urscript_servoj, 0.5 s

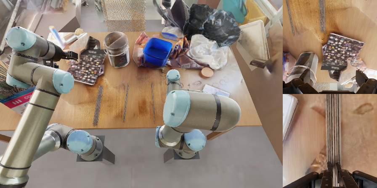R joints 81 -91 145 -146 -107 -6, 335 -301 21, -2 -29 -96, 3 96 -29, 10. L joints 72 -127 111 -105 -83 -15, 378 355 423, 50 -3 -87, 1 100 -3, 88. Camera -174 -16 1038, 48 -1 -88, -2 -100 0
servoj([1.4168, -1.5944, 2.5255, -2.5451, -1.8739, -0.1102]) # right
rq_move(225) # right
servoj([1.2527, -2.2089, 1.9423, -1.8243, -1.4536, -0.2685]) # left
rq_move(0) # left

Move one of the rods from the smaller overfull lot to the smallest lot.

servoj([1.4226, -1.5809, 2.5286, -2.5594, -1.8752, -0.1058]) # right
rq_move(226) # right
